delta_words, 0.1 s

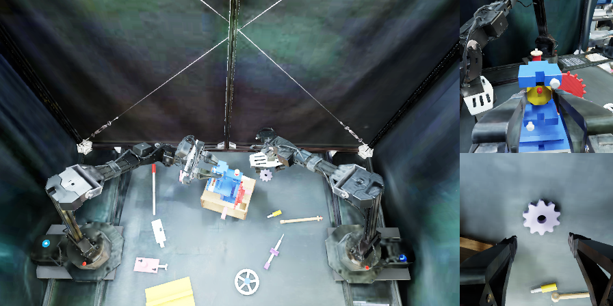R 186 1176 520, 1 100 1, 99 -1 12, 58. L 1 979 433, 95 0 -30, -30 -1 -95, 27. Camera 1231, 3 89 45, 100 -3 0

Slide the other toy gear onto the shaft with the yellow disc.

R up 2 away 2 tipaway 0 open 2 L right 0 close 11
